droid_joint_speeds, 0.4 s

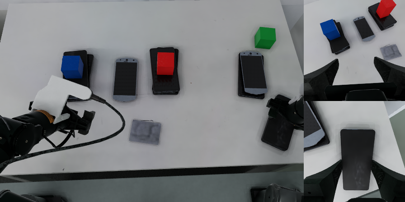R joints -18 87 -36 -5 37 12, 225 -377 25, 12 -6 -99, -47 -88 0, 73. L joints -22 57 -29 -7 29 6, 230 196 118, 52 -21 -83, -38 -93 0, 93. Camera -13 11 728, 40 -2 -92, -2 -100 1

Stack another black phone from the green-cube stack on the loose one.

[-0.01, -0.01, 0.01, 0.01, -0.02, -0.02, 0.07, 0.00, 0.00, 0.00, 0.00, 0.00, 0.00, 0.00]
